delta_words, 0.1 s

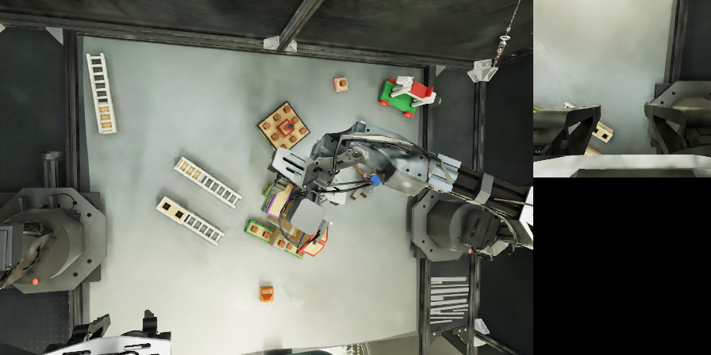R 181 591 -56, -27 86 -43, 89 4 -46, 31. L -100 516 -242, 0 100 -5, -100 0 0, 49. Camera 711, 24 97 -4, 97 -24 0

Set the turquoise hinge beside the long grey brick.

R right 1 down 18 tipnear 1 tipright 2 close 31 L right 0 open 1
